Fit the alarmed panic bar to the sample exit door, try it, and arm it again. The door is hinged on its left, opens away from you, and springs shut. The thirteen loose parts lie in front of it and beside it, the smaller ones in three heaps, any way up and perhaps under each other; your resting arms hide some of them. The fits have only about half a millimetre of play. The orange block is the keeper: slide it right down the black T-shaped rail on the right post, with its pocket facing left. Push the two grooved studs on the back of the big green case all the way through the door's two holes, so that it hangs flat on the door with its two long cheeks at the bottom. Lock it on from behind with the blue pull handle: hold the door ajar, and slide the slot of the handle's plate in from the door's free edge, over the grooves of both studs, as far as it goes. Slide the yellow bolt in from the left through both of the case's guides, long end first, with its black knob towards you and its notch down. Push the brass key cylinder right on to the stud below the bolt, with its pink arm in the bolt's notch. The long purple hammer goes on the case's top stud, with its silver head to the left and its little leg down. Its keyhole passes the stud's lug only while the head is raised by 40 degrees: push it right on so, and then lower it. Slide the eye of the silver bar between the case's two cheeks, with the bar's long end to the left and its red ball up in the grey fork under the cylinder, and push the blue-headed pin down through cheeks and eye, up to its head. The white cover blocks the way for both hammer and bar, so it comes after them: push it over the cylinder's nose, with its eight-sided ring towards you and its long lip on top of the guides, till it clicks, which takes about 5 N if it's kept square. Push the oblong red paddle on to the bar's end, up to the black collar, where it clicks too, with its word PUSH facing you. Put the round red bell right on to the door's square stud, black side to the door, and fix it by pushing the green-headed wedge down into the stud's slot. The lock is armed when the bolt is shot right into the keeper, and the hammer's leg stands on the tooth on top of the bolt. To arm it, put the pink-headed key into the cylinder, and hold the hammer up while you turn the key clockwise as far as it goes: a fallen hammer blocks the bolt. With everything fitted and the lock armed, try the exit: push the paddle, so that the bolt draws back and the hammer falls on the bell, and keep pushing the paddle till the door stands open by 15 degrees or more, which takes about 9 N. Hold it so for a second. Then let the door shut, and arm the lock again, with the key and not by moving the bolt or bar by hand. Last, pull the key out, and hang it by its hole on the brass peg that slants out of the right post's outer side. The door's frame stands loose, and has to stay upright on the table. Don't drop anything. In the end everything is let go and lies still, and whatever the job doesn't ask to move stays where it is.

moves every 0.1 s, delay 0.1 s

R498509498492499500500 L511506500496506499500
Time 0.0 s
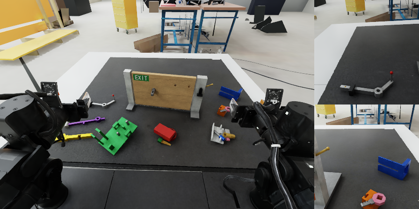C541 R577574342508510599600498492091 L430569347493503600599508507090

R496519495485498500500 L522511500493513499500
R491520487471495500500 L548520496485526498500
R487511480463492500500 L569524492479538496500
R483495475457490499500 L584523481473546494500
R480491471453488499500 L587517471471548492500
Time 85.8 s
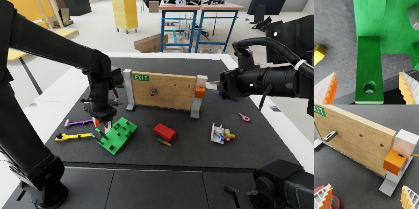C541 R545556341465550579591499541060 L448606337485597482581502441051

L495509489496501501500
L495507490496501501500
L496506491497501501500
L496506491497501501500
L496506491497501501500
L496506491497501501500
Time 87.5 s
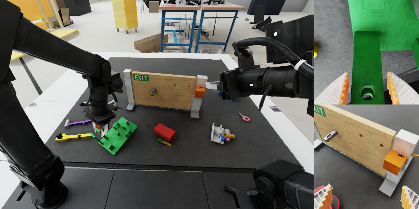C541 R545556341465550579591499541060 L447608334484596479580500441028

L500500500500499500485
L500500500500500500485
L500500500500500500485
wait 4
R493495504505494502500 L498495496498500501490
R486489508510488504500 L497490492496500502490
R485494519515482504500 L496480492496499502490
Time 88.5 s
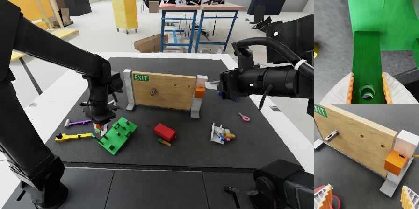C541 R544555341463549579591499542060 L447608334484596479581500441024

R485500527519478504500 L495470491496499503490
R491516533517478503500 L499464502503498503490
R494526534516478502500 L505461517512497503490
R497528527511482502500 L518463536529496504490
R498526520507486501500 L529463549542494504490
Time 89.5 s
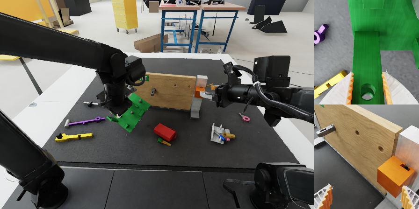C541 R546574357445541573580500560060 L466592348479591536581537455024

R498504499 L563432522549488469490
R498504499 L561439522542489466490
R498504498 L560445523538489464490
R499504498 L567459527535489462490
R499503499 L576470530533489460490
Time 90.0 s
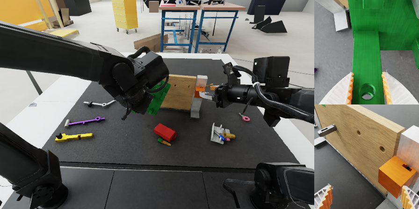C541 R546574357444541572579500561060 L484583350495577564590531469024

L582487525530490460490
L582498519528490460490
L571499511524492463490
L562495507521493466490
L546487512518493471490
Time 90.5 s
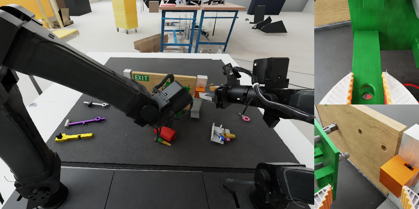C541 R546575357443541572579500562060 L506597351508564576595517475024

L536484516516494476490
L526482521514494479490
L522482523512495482490
L520482525511495484490
L518483527511495485490
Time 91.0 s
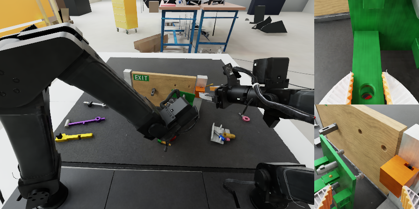C541 R546575357443541572579500562060 L513606353512560579597511477024

L517482524510495486490
L515484519509496489490
L517480514508498489490
L520472514509498487490
L521468513510498486490
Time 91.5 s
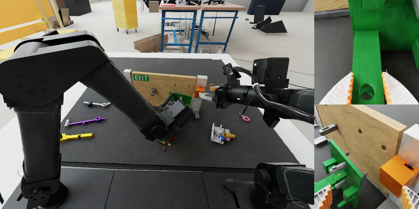C541 R546575357443541572579500562060 L511611356509560579597513480024

L521468513510498485490
L521468513510498485490
L521468513510498485490
L519470513509498486490
L517472512508498488490
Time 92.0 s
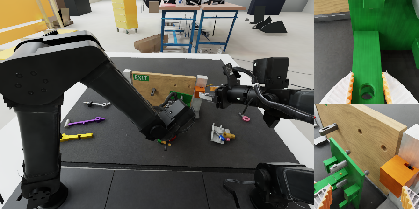C541 R546575357443541572579500562060 L513609357511558581597510480024

L514474510507498489490
L511479508506498491490
L507484505504499494490
L504489503503499496490
L502492501
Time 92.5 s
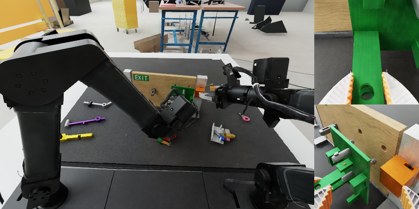C541 R546575357443541572579500562060 L516605359514553584598504482024

L501494500
L501496499
L501497499
hold
hold
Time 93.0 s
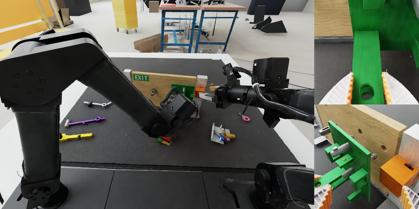C541 R546575357443541572579500562060 L516603359514551585598502482024

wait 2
L500500500
L500499501
L501499502500499499490
L502498503
L502498504
L502499505
L501501506
L500502507
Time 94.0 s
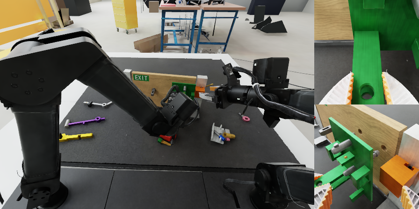C541 R546575357443541572579500562060 L517602360515550585598501482024

L499504507
L499505506
L499506505
L500506504
L501507503
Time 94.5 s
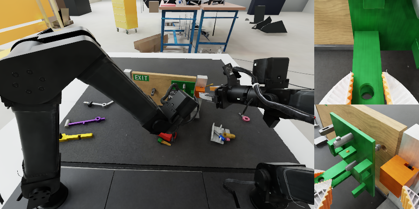C541 R546575357443541572579500562060 L517601362514550586599500484024

L501507503
L501507502
L500507502
L500508501
L501508500
L501509499
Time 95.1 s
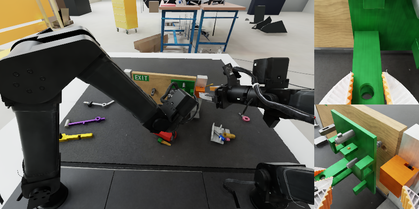C541 R546575357443541572579500562060 L517600363514549586599500484024

L502508499
L501509498
L501507499
L500504499
hold
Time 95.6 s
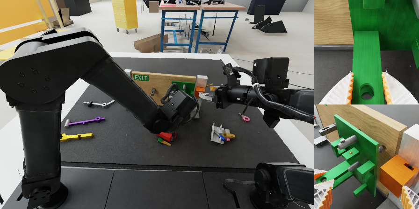C541 R546575357443541572579500562060 L517602363514551585599501483024

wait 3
L500500501
L500500502
L500500503
L500500504
L501500505
L502499506
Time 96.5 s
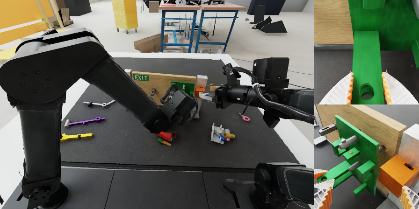C541 R546575357444541572579500562060 L517603363514551585599501483024

L503498506
L504497507
L503497508
L503497507
L503497506
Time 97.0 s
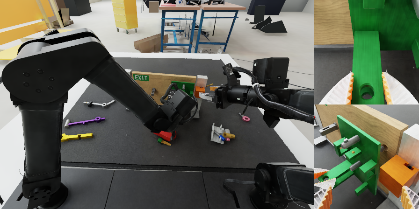C541 R546575357444541572579500562060 L517603364513551585599502483024

L503497505
L503497505
L503497505
L502497505
L502497503
L502497502
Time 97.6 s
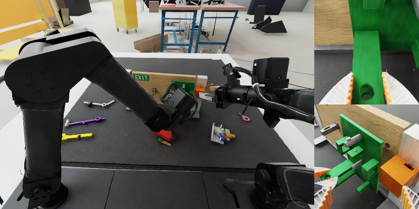C541 R546575357444541572579500562060 L517603365514552585599502483024

L501498501
L501498501
L501498501
L501498501
L501498501
L501498501
L501498500
L501498500
L501498500
L501498500
L502498502
L502498503
L503499506
L502500507
